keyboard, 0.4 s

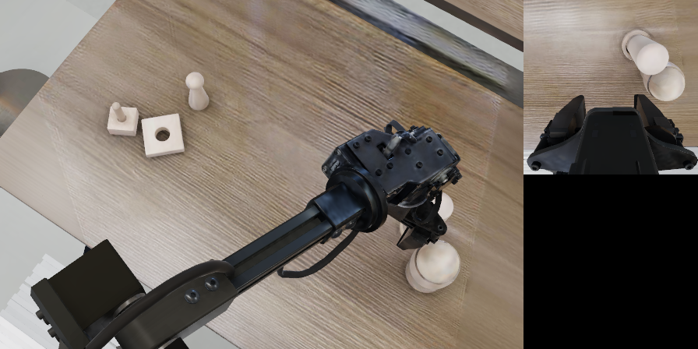R 115 642 180, -1 100 -1, 82 0 -57, 51. Camera 748, 0 95 33, 100 0 0

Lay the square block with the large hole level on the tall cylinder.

> a40 f5 w23 e8
